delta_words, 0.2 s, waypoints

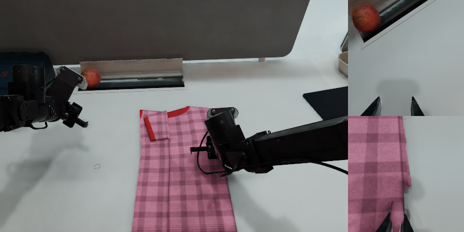R 128 589 475, 3 70 71, 100 -6 2, 12. L -275 503 534, 12 66 74, 86 30 -41, 31. Camera 606, 0 71 71, 100 0 0

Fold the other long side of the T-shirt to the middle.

R left 6 up 28 near 3 ccw 1 tipright 4 close 12 L right 0 tipaway 0 open 1
